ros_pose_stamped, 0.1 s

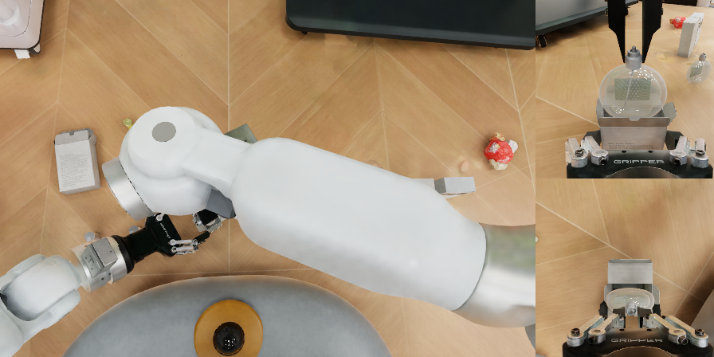R 391 44 186, -1 0 -100, -87 -49 0, 14. L 390 43 81, 43 -75 -50, -87 -49 0, 74. Camera 306 -3 776, 21 -12 -97, -5 -99 11
right_pose: {position: {x: 0.3908, y: 0.0436, z: 0.1856}, orientation: {x: 0.863, y: -0.505, z: -0.004, w: 0.001}}
right_gripper: {position: 0.0140}
left_pose: {position: {x: 0.3900, y: 0.0429, z: 0.0806}, orientation: {x: 0.748, y: -0.437, z: 0.432, w: 0.251}}
left_gripper: {position: 0.0743}

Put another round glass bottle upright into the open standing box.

right_pose: {position: {x: 0.3906, y: 0.0420, z: 0.1759}, orientation: {x: 0.863, y: -0.505, z: -0.003, w: 0.001}}
right_gripper: {position: 0.0091}
left_pose: {position: {x: 0.3900, y: 0.0427, z: 0.0808}, orientation: {x: 0.748, y: -0.437, z: 0.433, w: 0.251}}
left_gripper: {position: 0.0878}
